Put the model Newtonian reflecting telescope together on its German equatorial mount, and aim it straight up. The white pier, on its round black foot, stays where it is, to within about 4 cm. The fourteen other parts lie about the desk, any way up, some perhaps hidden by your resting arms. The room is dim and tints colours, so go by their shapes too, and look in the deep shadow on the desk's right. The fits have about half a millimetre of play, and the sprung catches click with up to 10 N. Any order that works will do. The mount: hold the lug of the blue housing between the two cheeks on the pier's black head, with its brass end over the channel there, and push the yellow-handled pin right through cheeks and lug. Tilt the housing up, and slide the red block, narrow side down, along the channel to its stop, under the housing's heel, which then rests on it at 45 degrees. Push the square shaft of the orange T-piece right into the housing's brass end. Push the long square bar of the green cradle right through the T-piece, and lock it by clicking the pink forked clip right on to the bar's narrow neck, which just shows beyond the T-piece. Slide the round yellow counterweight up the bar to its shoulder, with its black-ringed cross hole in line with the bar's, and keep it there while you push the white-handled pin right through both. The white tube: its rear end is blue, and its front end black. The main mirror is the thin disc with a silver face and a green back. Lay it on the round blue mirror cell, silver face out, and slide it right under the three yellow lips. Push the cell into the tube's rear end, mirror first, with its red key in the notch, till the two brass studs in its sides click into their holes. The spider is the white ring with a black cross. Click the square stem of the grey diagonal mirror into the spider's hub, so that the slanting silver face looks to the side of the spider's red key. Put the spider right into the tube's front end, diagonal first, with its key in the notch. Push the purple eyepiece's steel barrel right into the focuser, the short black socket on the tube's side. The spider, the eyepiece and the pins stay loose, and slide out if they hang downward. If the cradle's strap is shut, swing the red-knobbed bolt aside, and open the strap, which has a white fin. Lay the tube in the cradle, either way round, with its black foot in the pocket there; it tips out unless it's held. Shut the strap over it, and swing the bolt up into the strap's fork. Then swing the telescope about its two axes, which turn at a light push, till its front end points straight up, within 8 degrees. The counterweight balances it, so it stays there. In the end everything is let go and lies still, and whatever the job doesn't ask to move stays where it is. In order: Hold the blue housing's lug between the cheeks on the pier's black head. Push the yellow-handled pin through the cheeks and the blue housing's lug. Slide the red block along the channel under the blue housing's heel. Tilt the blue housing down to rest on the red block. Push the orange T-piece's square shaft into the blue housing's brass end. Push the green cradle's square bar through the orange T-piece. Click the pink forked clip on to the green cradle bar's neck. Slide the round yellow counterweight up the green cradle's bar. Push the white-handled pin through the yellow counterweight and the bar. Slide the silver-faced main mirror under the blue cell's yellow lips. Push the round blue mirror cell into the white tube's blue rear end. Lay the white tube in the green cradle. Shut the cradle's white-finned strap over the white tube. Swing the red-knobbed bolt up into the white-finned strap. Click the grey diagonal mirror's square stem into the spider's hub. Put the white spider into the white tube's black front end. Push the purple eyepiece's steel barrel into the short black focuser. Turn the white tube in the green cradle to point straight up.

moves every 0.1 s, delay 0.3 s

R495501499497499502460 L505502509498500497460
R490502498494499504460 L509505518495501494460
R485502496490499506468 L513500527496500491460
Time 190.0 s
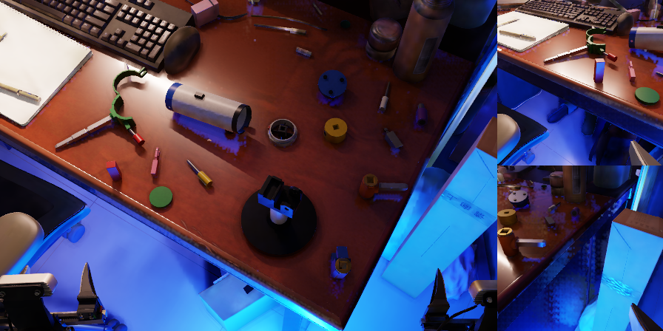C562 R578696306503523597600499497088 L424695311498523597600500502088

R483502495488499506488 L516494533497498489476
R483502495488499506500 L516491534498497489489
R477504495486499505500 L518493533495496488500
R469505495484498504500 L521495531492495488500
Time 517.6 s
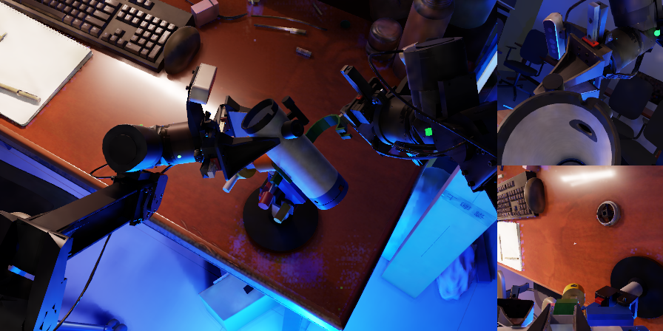C562 R532655349461570560563568462016 L509653343598478500491458410056

R496496486509510495500
R496497486509509496500
R495498486508509496500
R494499486508509496500
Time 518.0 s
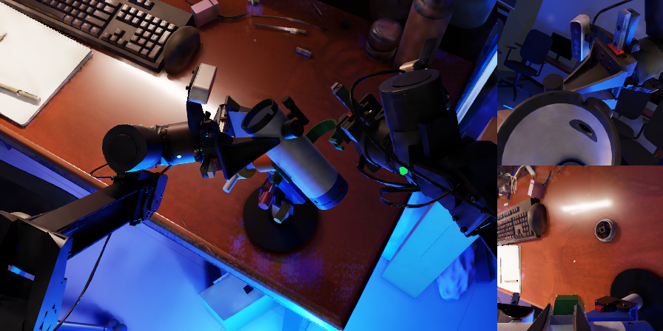C562 R531653345476564572563567461016 L509653343598478500491458410056

R494500486508509496500
R493500487508509496500
R492501487508509495500
R492502488508509495500
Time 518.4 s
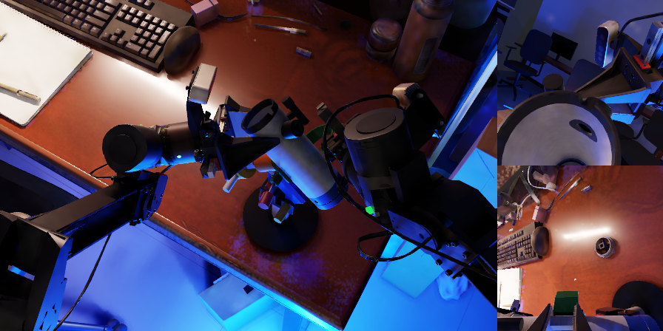C562 R529652340490556582562568461016 L509653343598478500491458410056

R492503488508509495500
R491504489508509495500
R491505490509509495500
R491505490509509495500
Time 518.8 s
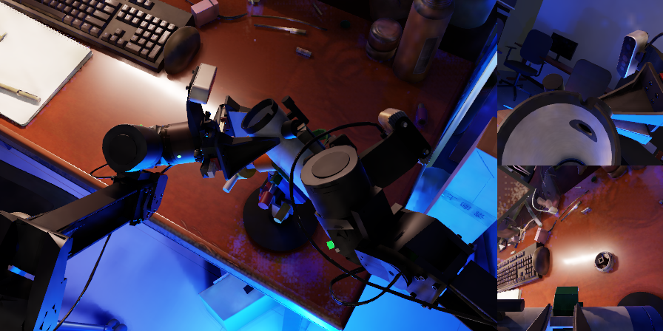C562 R526653336504547588562568461016 L509653343598478500491458410056

R490506491508509495500
R490506492508509495500
R493505494505505497500
R494505495504504498500
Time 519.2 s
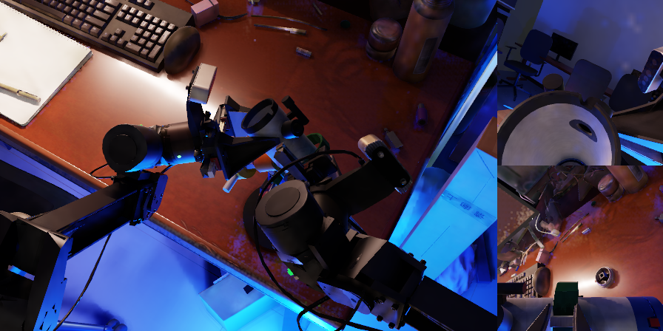C562 R523654333519535592562568461016 L509653343598478501491458410056

R494505495504505497500
R493506495504505497500
R493506495504504497500
R493506495504504497500
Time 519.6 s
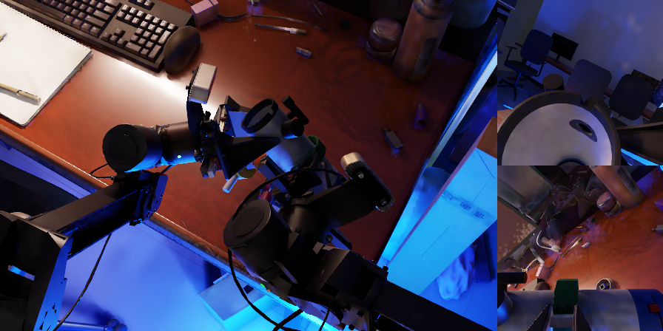C562 R521655332529527592562568461016 L509653343598478501491458410056

R494505496502502498500
R495505497501501498500
R496505497501501498500
R496504497
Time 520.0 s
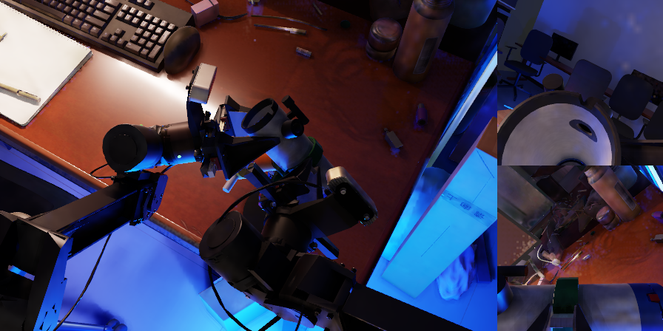C562 R519656331535521591561569461016 L509653343598478501491458410056

R497504498
R498503498
R498503498
R498503498
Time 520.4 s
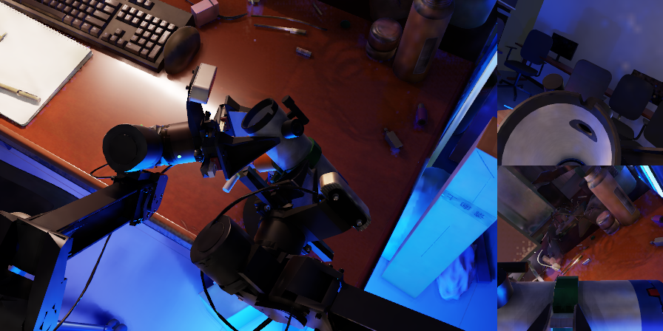C562 R518656331537519591561569461016 L509653343598478501491458410056

R498503498
R498503498
R498503498
R498503498
R498503499
R498503499
R498502499
R499502499
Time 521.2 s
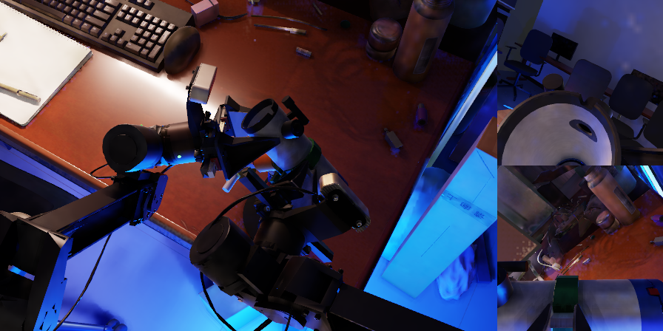C562 R518657331537519591561569461016 L509653343598478500491458410056

R499502499
R499502499
R499502499
R499502500
R499502499
R499502500
R499502500
R499502500
R499502500499500499514
R499502500499500499514
R502499501500501499509
R505495502502502500500
R505495502502503500500
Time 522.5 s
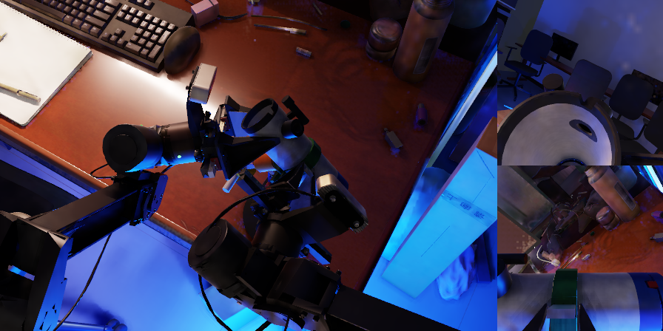C562 R516659330535521591563567461028 L509653343598478501491458410056

R505494502502503500500
R505495502502503500500
R505495502502502500500
R505495502502502500500
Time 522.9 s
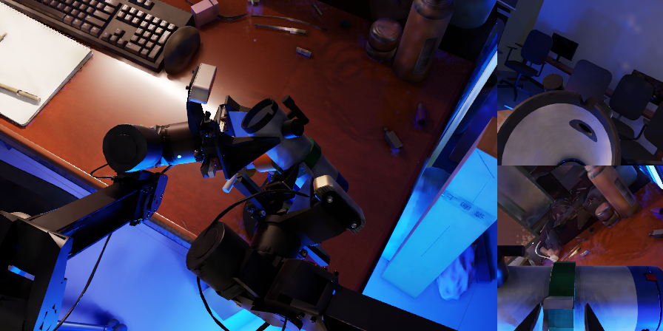C562 R516658330535521591563567460029 L509653343598478501491458410056

R505495502502502500500
R506495502503503499500
R506494502503503499500
R506494502503503499500
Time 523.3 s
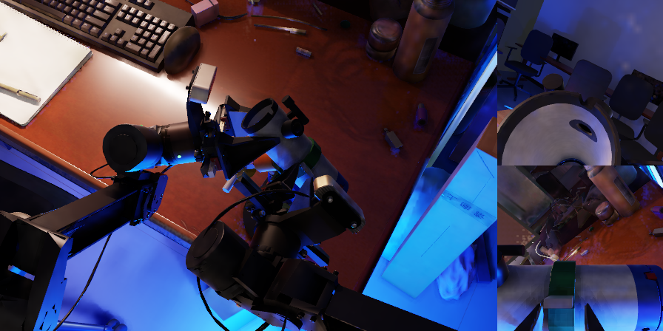C562 R516659330534522591563567461029 L509653343598478501491458410056

R506493502502503499500
R506493502502503499500
R506494502503503500500
R506495502503503500500
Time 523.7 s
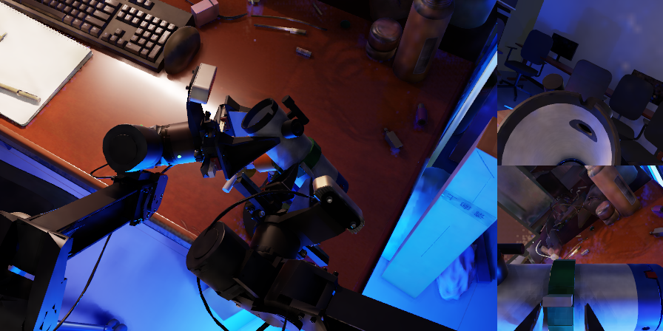C562 R516659330534522591563567461029 L509653343598478501491458410056

R506494502503503500500
R506493502502503499500
R507493502502503499500
R507494502502503499500
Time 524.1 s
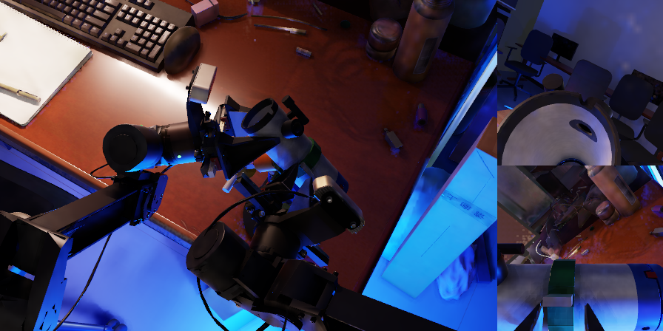C562 R516659330534522592563567461029 L509653343598478501491458410056

R506494502503503500500
R506494502503503500500
R504493495502503500500
R502491488502503500500
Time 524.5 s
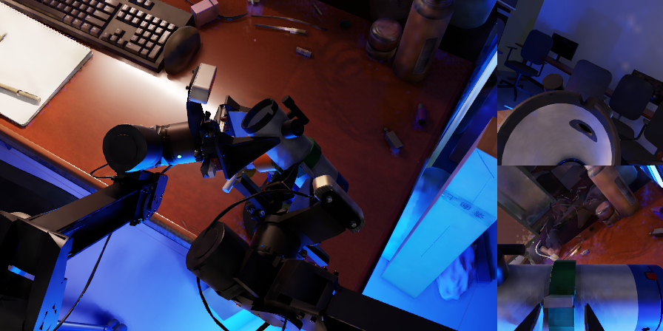C562 R516659330534522591563567461029 L509653343598478501491458410056

R495494479501502501500
R491496474500500501500
R497497483
R495500489500499501500
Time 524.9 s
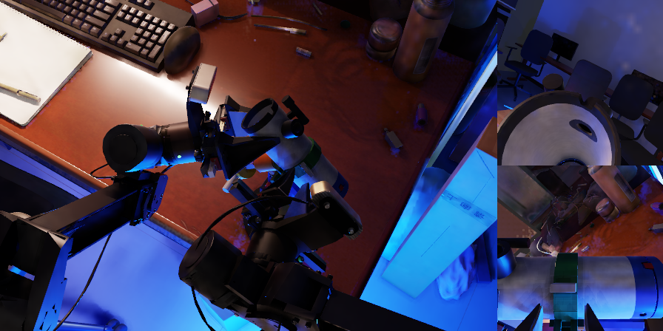C562 R513658325533524592562568460029 L509653343598478501491458410056

R490502492499498503500
R487504491498497503500
R493501496499498502500
R495501499499499501500
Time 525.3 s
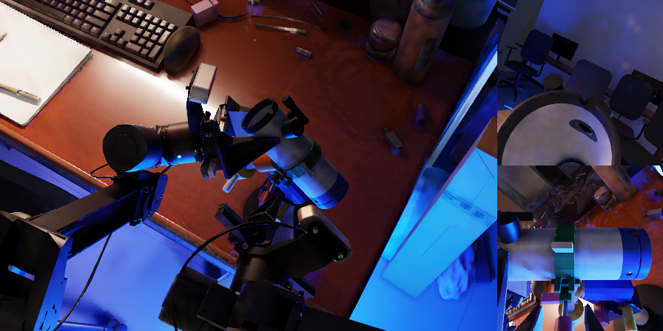C562 R508660318528528592562568461029 L509653343598478501491458410056

R494501501499499502500
R494501501499498501500
R495501502500499501500
R498499502501500500500
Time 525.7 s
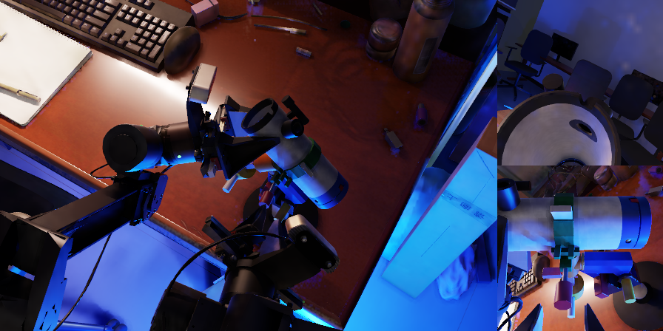C562 R504662316523533591561568460029 L509653343598478501491458410056

R501498506
R503498510
R505499512
R505497509
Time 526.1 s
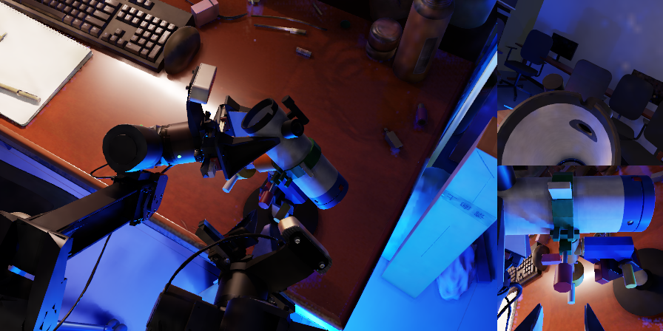C562 R501664316520536591561568460029 L509653343598478501491458410056

R504494506
R505493505
R505493504
R505493504
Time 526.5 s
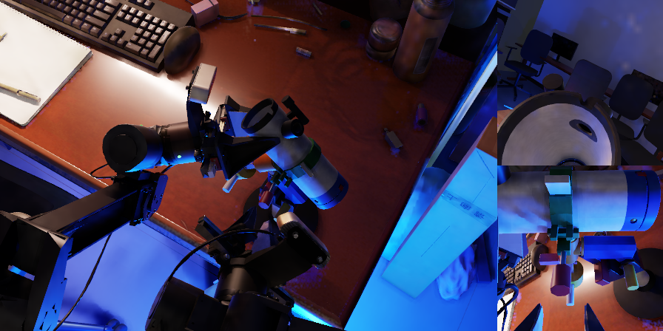C562 R501665317520536591561568460029 L509653343598478501491458410056

R505494504
R505494504
R505493504
R505493504
R505494504
R505494504
R505493504
R505493504
R505494504
R505494504
R505494504
R505493504
R505493504
R505494504
R504494504
R506494507503502499500
R507493509504502499500
R508493511504502498500
R507492511505502498500
R506492508504502498500
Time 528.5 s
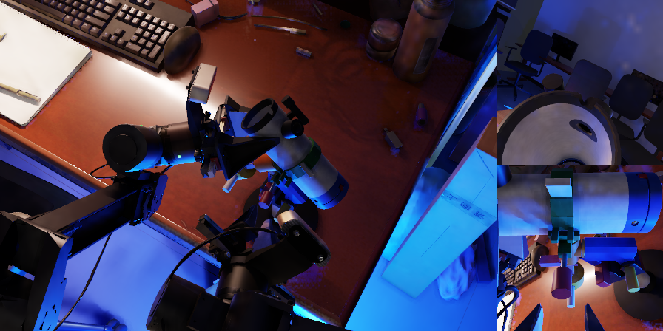C562 R502665319520535591561568460029 L509653343598478501491458410056

R506493508504502499500
R506495509503502499500
R506496510503502499500
R505497510503502499500
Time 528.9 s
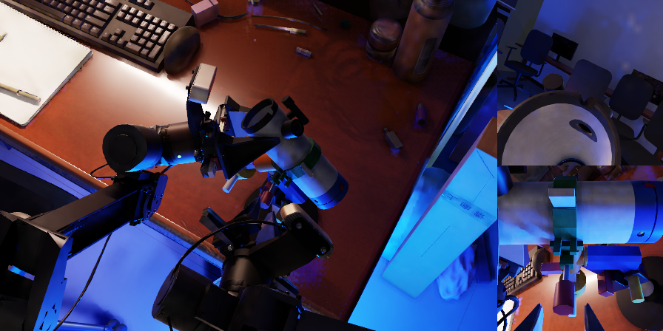C562 R503665321520534592562568461029 L509653343598478501491458410056

R504496507502502500500
R504495505
R504495503
R504496503
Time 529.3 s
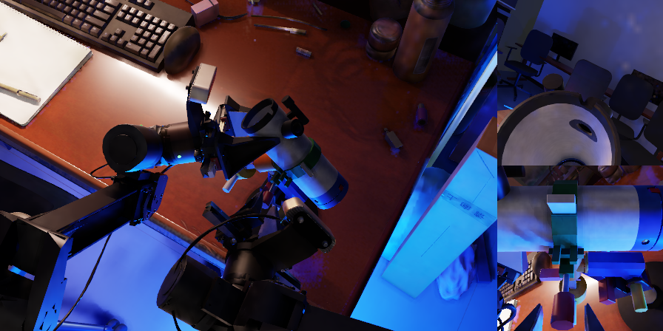C562 R504665323521533592562568461029 L509653343598478501491458410056

R503496503
R503496503
R503495503
R504495503
R504496503
R504496503
R503496503
R503496503
R504496503
R503497502502501499495
R503498502501502499495
R503497502502502500494
R503497502502502500494
R502497502502501500494
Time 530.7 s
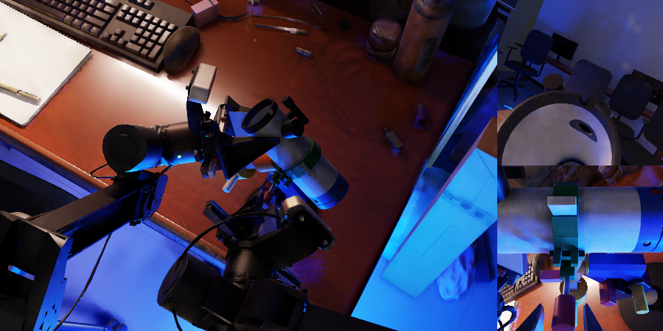C562 R504665323521533592562568461025 L509653343598478501491458410056

R502497503502501500494
R503496503502502500494
R503496502502502500494
R503496502502502499494
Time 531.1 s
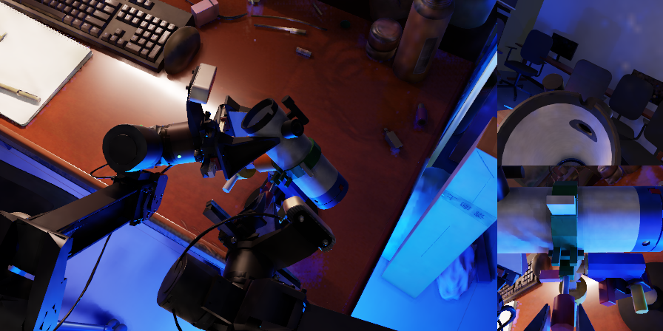C562 R504665323521533592562568461017 L509653343598478501491458410056

R503496502502502499495
R503496502502502499495
R503496502502501499495
R503496502502501499507
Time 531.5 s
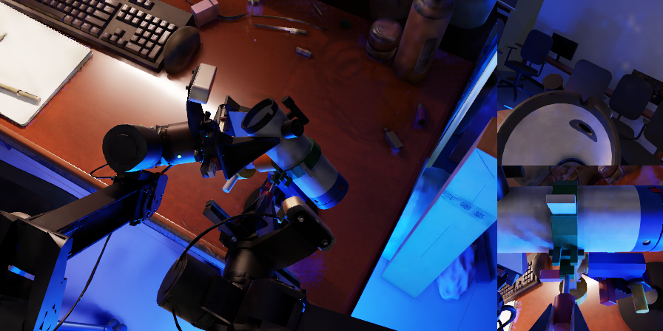C562 R504665323521533592562568461014 L509653343598478501491458410056

R503496502
R503496502
R503496502
R504495502500500500500
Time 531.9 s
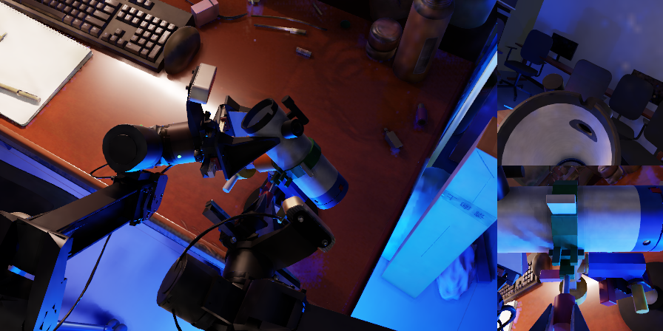C562 R504665323521533592562568461014 L509653343598478501491458410056

R504495502498499501500
R506494501496496502500
R508493501495494503500
R509492502494493503500
R510491503495494503500
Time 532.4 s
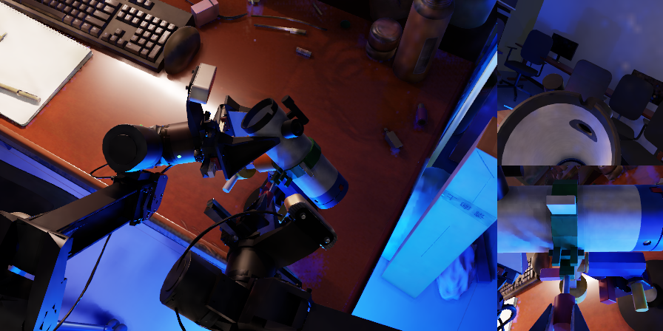C562 R504665323517537591562568461014 L509653343598478501491458410056

R510490503495494503500
R511490504495495503500
R512490505496495503500
R513490506496495503500
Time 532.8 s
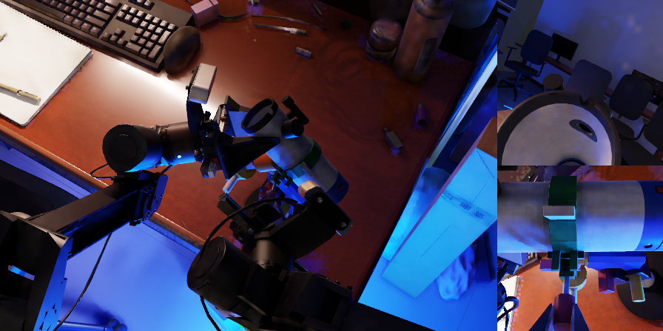C562 R505664323504547588562568461014 L509653343598478501491458410056

R511491505
R511491506499499501500
R512491507499498501500
R512491508498498501500
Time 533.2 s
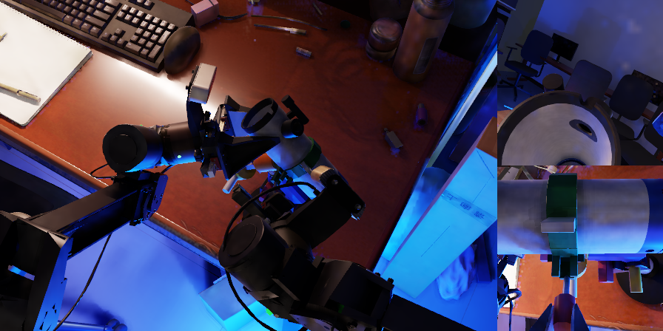C562 R507663323492555583562568462014 L509653343597478501491458410056

R512491508499500501500
R511492508501501500500
R511492508501502500500
R510493508502503500500
